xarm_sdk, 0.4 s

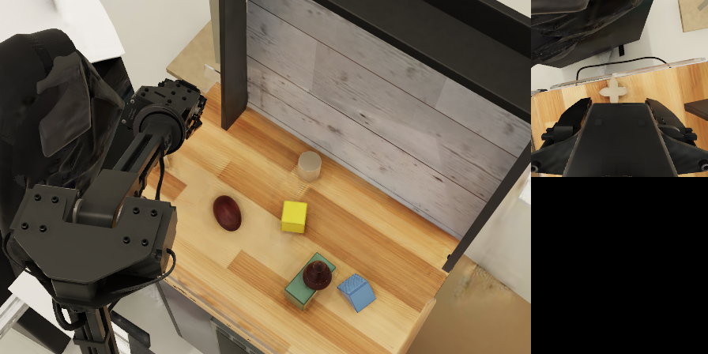R 284 188 65, 6 28 -96, 98 -19 0, 51. Camera 14 -150 853, 35 25 -90, 58 -82 0
arm.set_servo_cartesian([283.7, 187.7, 64.9, 179.7, -16.4, 79.1])
arm.set_gripper_position(768)

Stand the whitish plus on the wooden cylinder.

arm.set_servo_cartesian([280.4, 199.9, 51.5, 179.5, -15.7, 83.0])
arm.set_gripper_position(767)
